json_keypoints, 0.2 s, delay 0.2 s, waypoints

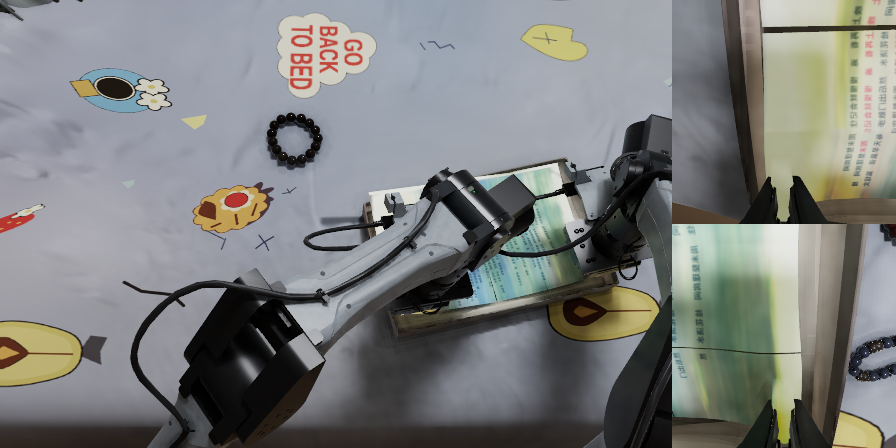R 322 -340 77, 9 -8 -99, 22 -97 10, 8. L 269 -92 78, 3 16 -99, 21 -97 -15, 8. Camera -1 2 873, 43 -1 -91, 0 -100 0
{"right": {"points": [311.6, -330.1, 195.7, 318.8, -326.2, 75.2, 325.0, -353.6, 78.0]}, "left": {"points": [265.7, -111.0, 196.0, 271.9, -105.4, 75.5, 265.9, -78.2, 79.7]}}

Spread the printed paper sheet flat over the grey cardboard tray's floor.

{"right": {"points": [307.6, -330.0, 179.0, 311.5, -334.2, 58.7, 315.9, -353.6, 61.2]}, "left": {"points": [261.1, -109.8, 173.6, 262.1, -98.5, 53.7, 257.9, -79.3, 57.1]}}
